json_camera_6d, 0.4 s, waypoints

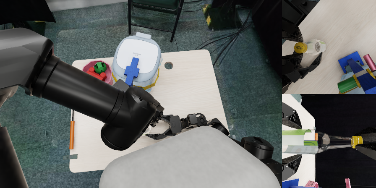R 21 159 834, -100 9 -2, -9 -95 31, 61. L 18 114 699, 2 32 95, 68 -70 22, 26. Camera 914, 0 -31 -95
{"right": {"position": [0.021, 0.159, 0.834], "rotation": [-0.005, -0.312, -0.950, -0.093, -0.946, 0.311], "gripper": 0.061}, "left": {"position": [0.018, 0.114, 0.699], "rotation": [-0.735, -0.639, 0.226, 0.678, -0.700, 0.223], "gripper": 0.026}}

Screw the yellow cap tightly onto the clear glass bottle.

{"right": {"position": [0.020, 0.161, 0.834], "rotation": [-0.007, -0.314, -0.949, -0.098, -0.945, 0.313], "gripper": 0.020}, "left": {"position": [0.018, 0.115, 0.700], "rotation": [-0.545, -0.793, 0.272, 0.838, -0.521, 0.163], "gripper": 0.000}}
